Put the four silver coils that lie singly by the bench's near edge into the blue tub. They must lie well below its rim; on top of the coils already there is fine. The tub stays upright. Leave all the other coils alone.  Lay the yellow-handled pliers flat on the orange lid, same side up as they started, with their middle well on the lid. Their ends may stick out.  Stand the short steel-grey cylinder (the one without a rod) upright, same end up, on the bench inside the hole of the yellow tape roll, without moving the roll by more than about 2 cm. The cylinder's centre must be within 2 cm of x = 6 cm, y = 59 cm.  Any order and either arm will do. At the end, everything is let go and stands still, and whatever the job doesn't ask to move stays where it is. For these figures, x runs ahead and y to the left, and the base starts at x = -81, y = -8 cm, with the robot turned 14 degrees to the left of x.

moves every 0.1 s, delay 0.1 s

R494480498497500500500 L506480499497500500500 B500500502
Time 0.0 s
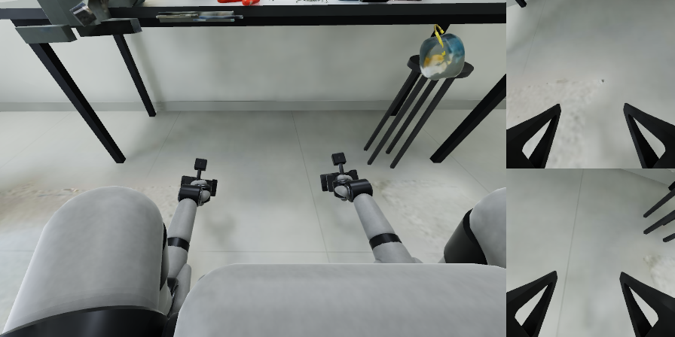C546 R585657384511565575598480502089e575604266 L443661381487567573598519499089e454604266

R487462494494500501500 L515458499495501499500
R483447496494500501500 L519441504496501500500
R484450494493500500500 L519443503495501500500
R485451494493500500500 L520445501494501500500
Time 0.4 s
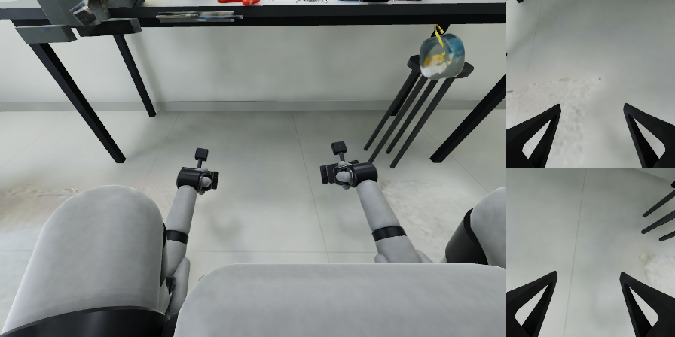C546 R580642382511572569598481504089e576603267 L447647379487574566598519498089e453603267

R484450495494500500500e493493518 L520444501495501500500e508492522
R484449496494500500500e491491523 L521443502495501499500e510490526
R480449497494500501500 L523443503495501498500
R480446499497499501500 L523440505
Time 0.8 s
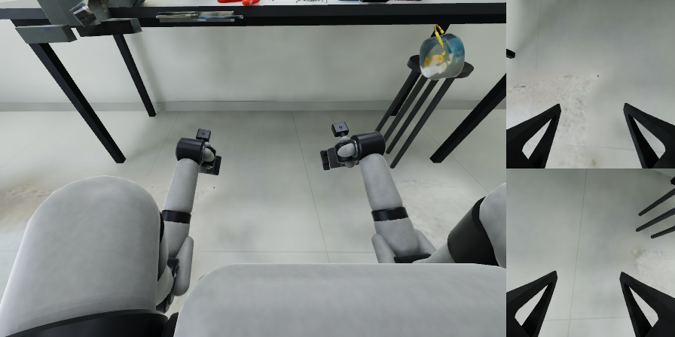C546 R575622378513578561598480505089e575599274 L452627377486581557598520496089e454600274

R482443503503498501500 L522437507503503499500
R493463501500500500500 L511459504502501500500
R498462501502500499500 L505459503503500501500
R496475499499501500500 L506469500500499500500
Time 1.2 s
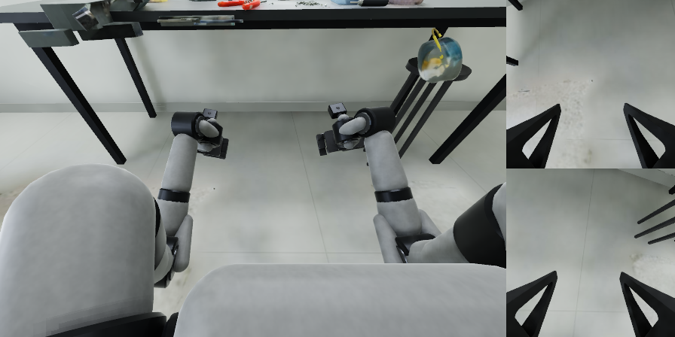C545 R569602380509578562598482509089e578589282 L460606379488580558598518495089e456589281

R498484497497502500500 L505480500
R493474499499500500500 L510470500501500500500
R493477497497501500500 L510474499499500500500
R491464500502500500500 L514458502503502499500
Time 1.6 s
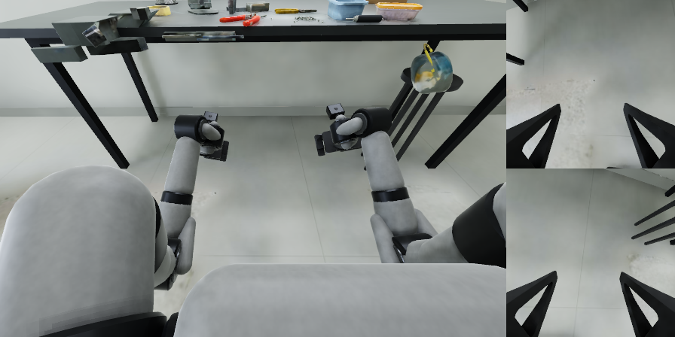C546 R567608380510578562598481508089e575595282 L460614378487581558598519496089e456596281

R493474498499501500500 L510467501500500500500
R496485497496502500500 L507478500
R493475497499501500500 L511469501500501500500
R493478496497501500500 L510471500499500499500
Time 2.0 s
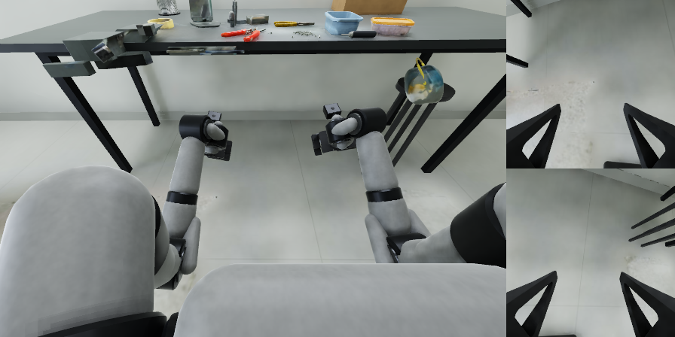C546 R564608381510578562598481507089e571594282 L461613379487581558598519495089e456595282

R489463500502499501500 L514457503503501499500
R494473498497502500500 L511467501500500500500
R491464500502500500500 L514458502503502500500
R493474498499500500500 L510468499498500500500
